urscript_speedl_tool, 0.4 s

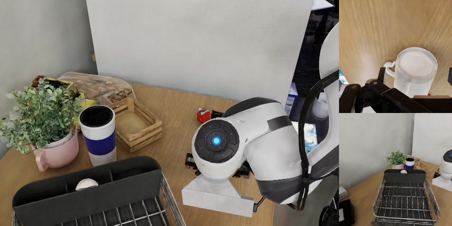R 117 679 585, 13 83 54, -97 0 23, 88. Camera 736, 0 64 76, 100 0 0

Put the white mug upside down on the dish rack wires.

speedl(in_tool([-0.004, 0.000, 0.000, 0.01, 0.01, 0.00]), a=5)
rq_move(1)
